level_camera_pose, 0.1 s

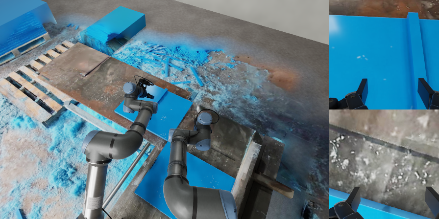R 201 1146 535, -5 100 2, 97 5 -25, 87. L -123 1123 918, 33 82 46, 87 -6 -50, 69. Camera 1216, 0 82 57, 100 0 0
R550787384495600502597505475087 L469781479533582546587494450069

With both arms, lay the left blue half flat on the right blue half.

R542788398489599499599511497087 L458783485535582545588489453075
